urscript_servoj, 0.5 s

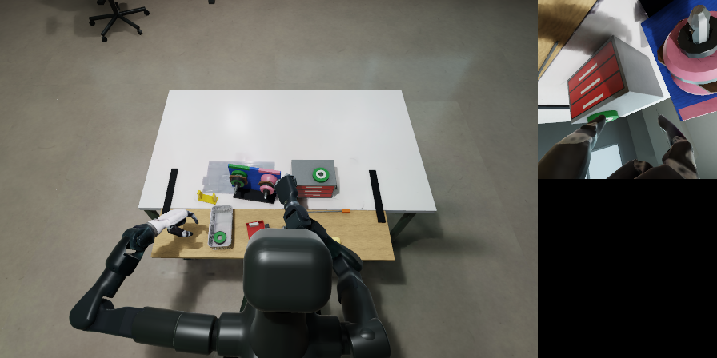R joints -53 -10 36 0 -102 -3 50, 567 -27 163, 69 -35 -64, 62 74 25, 58, tips 8 83 176, 8 158 189, -5 90 119, -23 94 124, -42 95 121. L joints -18 76 -9 -18 -11 12 -35, 368 326 175, -14 -48 -87, 97 -24 -2, 38, tips -14 107 165, -14 169 173, 1 110 113, 22 112 112, 38 116 113. Camera -89 12 1257, 53 4 -85, 4 -100 -1
servoj([-0.9176, -0.1824, 0.6282, 0.0034, -1.7768, -0.0542, 0.8721]) # right
rq_move(92) # right
set_thumb([0.008, 0.083, 0.176]) # right
set_index([0.008, 0.158, 0.189]) # right
set_middle([-0.005, 0.090, 0.119]) # right
set_ring([-0.023, 0.094, 0.124]) # right
set_little([-0.042, 0.095, 0.121]) # right
servoj([-0.3135, 1.3294, -0.1567, -0.3073, -0.1972, 0.2045, -0.6122]) # left
rq_move(150) # left
set_thumb([-0.014, 0.107, 0.165]) # left
set_index([-0.014, 0.169, 0.173]) # left
set_middle([0.001, 0.110, 0.113]) # left
set_ring([0.022, 0.112, 0.112]) # left
set_little([0.038, 0.116, 0.113]) # left

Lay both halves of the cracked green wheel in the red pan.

servoj([-1.0310, -0.1918, 0.3863, 0.1785, -1.5429, -0.0436, 0.9979]) # right
rq_move(35) # right
set_thumb([0.008, 0.079, 0.177]) # right
set_index([0.008, 0.165, 0.188]) # right
rq_move(139) # left
